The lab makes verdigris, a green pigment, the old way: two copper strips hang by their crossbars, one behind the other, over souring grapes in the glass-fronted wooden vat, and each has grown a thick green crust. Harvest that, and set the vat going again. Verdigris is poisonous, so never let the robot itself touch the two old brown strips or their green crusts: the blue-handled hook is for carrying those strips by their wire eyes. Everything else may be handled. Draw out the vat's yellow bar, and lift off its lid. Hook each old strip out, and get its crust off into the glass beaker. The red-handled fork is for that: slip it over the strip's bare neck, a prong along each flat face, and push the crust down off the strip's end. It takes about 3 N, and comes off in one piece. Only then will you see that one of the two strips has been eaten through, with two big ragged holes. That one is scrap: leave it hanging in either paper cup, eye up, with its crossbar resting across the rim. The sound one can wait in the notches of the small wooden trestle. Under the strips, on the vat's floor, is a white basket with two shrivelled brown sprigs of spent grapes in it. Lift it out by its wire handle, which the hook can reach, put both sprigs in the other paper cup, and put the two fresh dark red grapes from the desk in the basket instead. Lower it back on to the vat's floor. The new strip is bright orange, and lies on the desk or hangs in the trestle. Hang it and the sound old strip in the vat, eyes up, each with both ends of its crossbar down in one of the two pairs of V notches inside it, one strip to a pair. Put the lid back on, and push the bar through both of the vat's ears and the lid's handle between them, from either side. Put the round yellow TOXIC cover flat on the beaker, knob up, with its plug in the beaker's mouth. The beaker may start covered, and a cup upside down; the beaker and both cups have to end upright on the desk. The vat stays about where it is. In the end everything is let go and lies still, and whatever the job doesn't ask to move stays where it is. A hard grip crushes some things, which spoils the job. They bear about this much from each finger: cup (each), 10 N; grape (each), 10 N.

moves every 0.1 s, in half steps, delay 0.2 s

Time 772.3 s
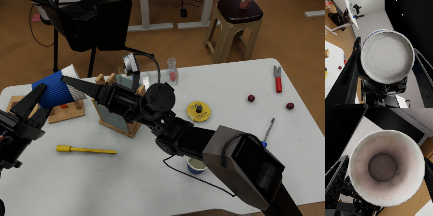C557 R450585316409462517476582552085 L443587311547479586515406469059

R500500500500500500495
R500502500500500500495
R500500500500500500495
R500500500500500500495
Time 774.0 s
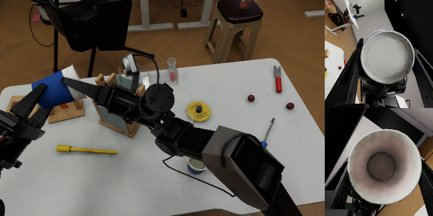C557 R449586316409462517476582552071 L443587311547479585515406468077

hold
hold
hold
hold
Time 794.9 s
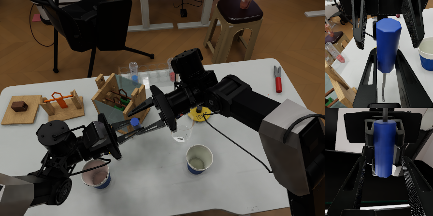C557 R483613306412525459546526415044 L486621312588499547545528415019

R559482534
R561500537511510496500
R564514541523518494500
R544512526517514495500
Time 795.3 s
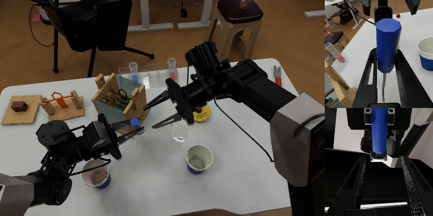C557 R493611311411526462545530416044 L486621312588499547545528415019

R539502519515510494500 L502470498500494498490
R543508522519508493500 L505440497503488496490
R550510527520510491500 L508416491507488495490
R535504520513508494500 L506438491507494495490
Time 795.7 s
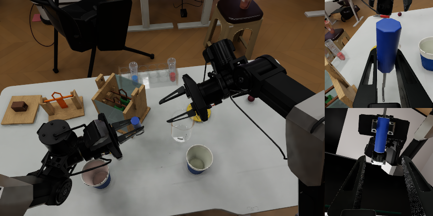C557 R502613316410535473540539417044 L486618312586500551549526417019

R534500516513506494500 L502446500503492496490
R543506522520508491500 L500440512501486496490
R552506527522510492500 L502424513501484494490
R535500518513506496500 L502438502505492495490
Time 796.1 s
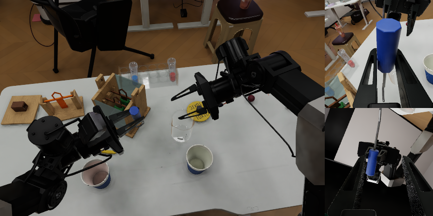C557 R509615320411542482539547421044 L487607313582498558556525421019

R535504518512506492500 L495448515503490494490
R545508524518506489500 L488448534499484494490
R554506529522506490500 L484438544499482494490
R556506530522508488500 L481448554497480493490
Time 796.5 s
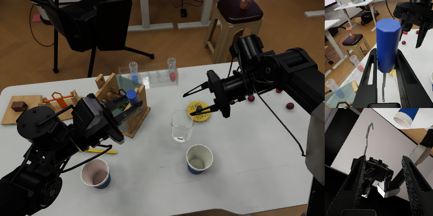C557 R517616324413549491539554426044 L486595317576494565564524427019

R554504528520508487500 L475462563493480493490
R554504526520506487500 L472474568491480492490
R535504518512504492500 L480486543494488497490
R535502518514504492500 L482494546494488497490
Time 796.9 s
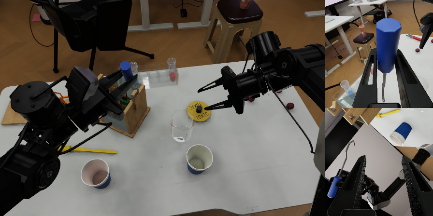C557 R528618329418557503541562433044 L482586329565493575575518436019

R545506524518502487500 L475506561490484496490
R554508528521504485500 L467500572491482494490
R535504520512504492500 L478506547492488497490
R535504518512504490500 L480514545490488498490
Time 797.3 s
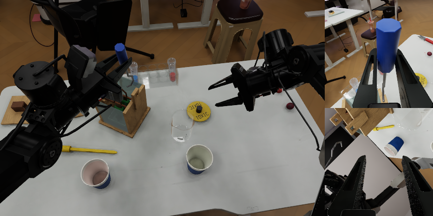C557 R536618334423563511546566441044 L478586339558496582581512443019

R545508524517502485500 L476524557484486497490
R554510528519502485500 L470522566487484496490
R535506518512502492500 L478514543492488499490
R537508521510504490500 L483530542488488500490
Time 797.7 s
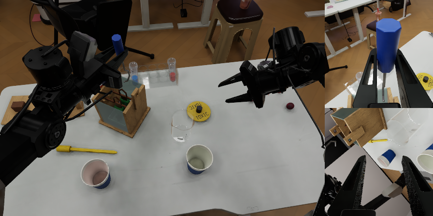C557 R543620338429568519551568448044 L474590350550503586586506450020

R546510526517502485500 L481540550484486499490
R556512530519502483500 L478538557484484497490
R561516533520502479500 L483524538490490498490
R565520535520502477500 L491512515
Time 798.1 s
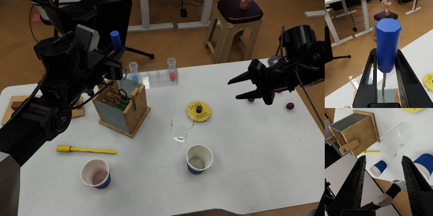C557 R551622342435572526557568455044 L471595357543510590590501457020

R552516529515502482500 L495502503
R552518529513502482500 L496488499
R559522534518500477500 L496490499
R554522529513502482500 L496494499
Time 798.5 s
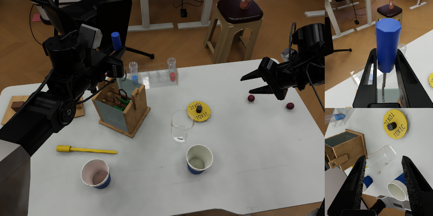C557 R561624347446576536567565464044 L471599360542514590591500458020

R552526527511502482500 L496496499
R559528534514500476500
R552526529512502480500
R552530529512502480500
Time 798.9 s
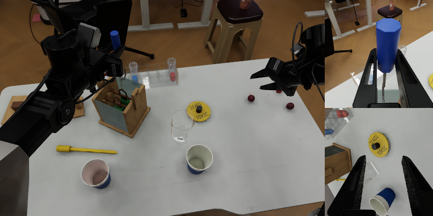C557 R572628354458579545577557471044 L470598360542513590591500458020

R557534532512500476500
R554530529510502479500
R551536531508502479500
R555540534510500475500
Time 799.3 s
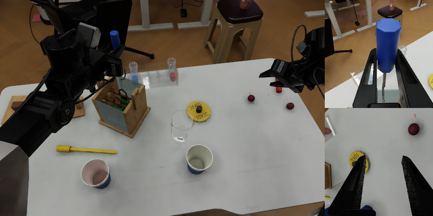C557 R582633360471580552585547475044 L470598360542513590591500458020

R551540531508500477500
R552544529506502479500
R553546533508502477500
R553548531506502477500
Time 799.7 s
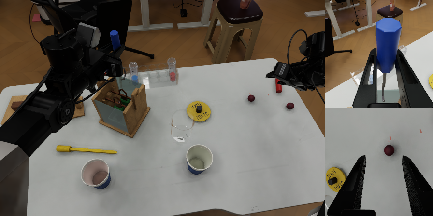C557 R593640368486579559592532479044 L470598360542513590591500458020

R551552531504502476500
R549552533504502476500
R548554530504502478500
R533540520502502486500
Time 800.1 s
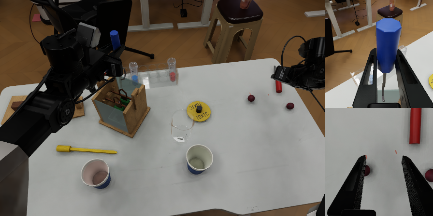C557 R602648374499578563596518479044 L470598360542513590591500458020

R528534515500502488500
R526532515500502488500
R524528516502502490500
R522530512499502492500
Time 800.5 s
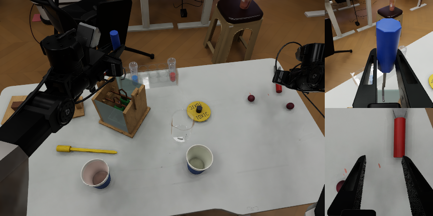C557 R607654378507576565597509479044 L470598360542513590591500458020

R519524509499502492500
R517518507501500494500
R513516506501500494500
R513516504
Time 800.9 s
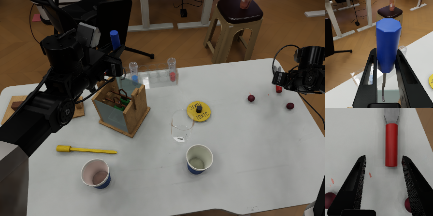C557 R610658380511575565598504479044 L470598360542513590591500458020

R513518506499502496500
R513516506499502494500
R511512504
R506506501
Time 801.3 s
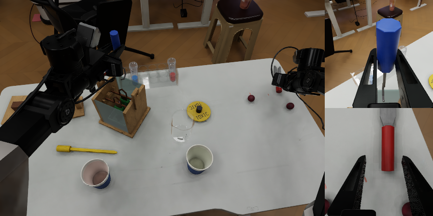C557 R612661381514575565597501478044 L470598360542513590591500458020

R506504499
R506504499
R506502499
R504502501
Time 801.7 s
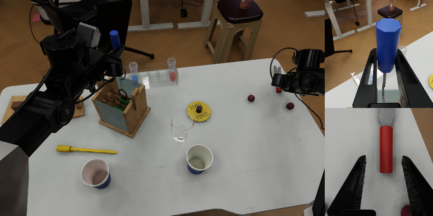C557 R612661382514574565597501478044 L470598360542513590591500458020

R504502501
hold
hold
hold
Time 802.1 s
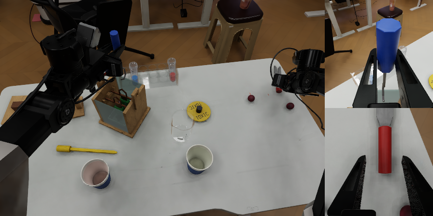C557 R613661382515575565597501478044 L470598360542513590591500458020

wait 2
R504516513 L500530498
R508532524 L500562498498500502490
R507534519 L500566498495500503490
R506536523 L502556498
R509538532500498500500 L502550500
